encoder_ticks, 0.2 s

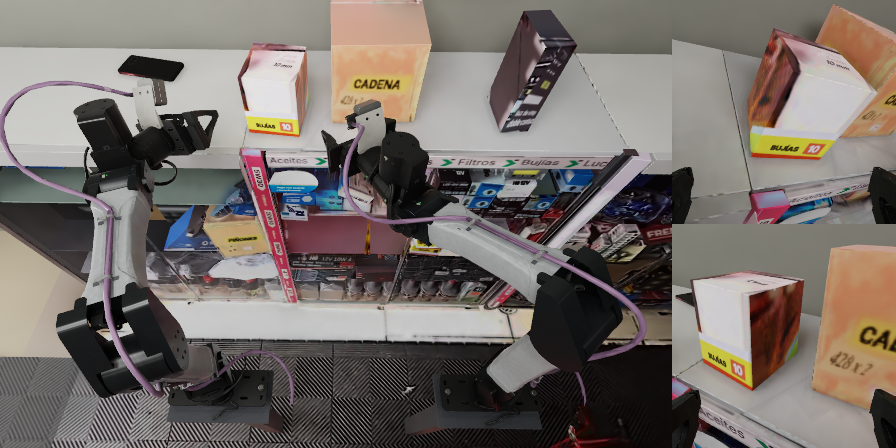R joints 39 93 70 20 11 -2, 423 24 141, 88 47 -4, 47 -88 4, 89. L joints 21 81 73 -9 44 -11, 430 318 155, 89 -41 -21, -31 -87 37, 89. Camera -116 37 643, 54 1 -84, 2 -100 0
2492,3104,2849,2276,2176,2026,89,2282,2969,2879,1950,2551,1925,89

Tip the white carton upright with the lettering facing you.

done
